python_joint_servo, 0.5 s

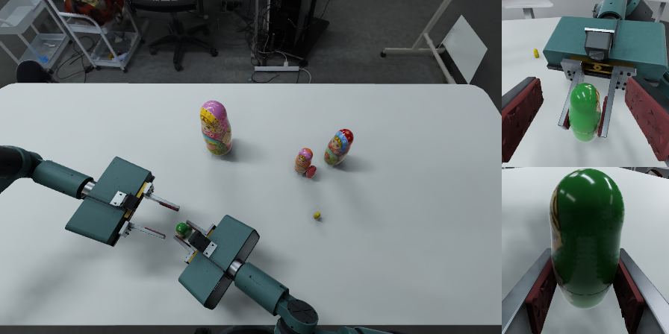R joints 130 -99 12 89 -27 -39 -142, 471 139 65, 53 78 -35, 83 -56 1, 30. L joints -127 -67 116 -111 -97 82 69, 482 166 125, -31 -92 -26, -95 32 1, 50. Base. Head 0 62. Camera 352 0 589, 47 0 -88, 0 -100 0
right.servo_j([2.273, -1.736, 0.218, 1.554, -0.477, -0.674, -2.473])
right.gripper.move(0.030)
left.servo_j([-2.210, -1.171, 2.017, -1.946, -1.689, 1.427, 1.205])
left.gripper.move(0.050)
base.move(0.000, 0.000, 0.000)
head.move(0.000, 1.080)

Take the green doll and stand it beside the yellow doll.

right.gripper.move(0.000)
left.servo_j([-2.314, -1.101, 1.804, -1.896, -1.865, 1.625, 1.154])
left.gripper.move(0.049)
head.move(0.000, 1.079)
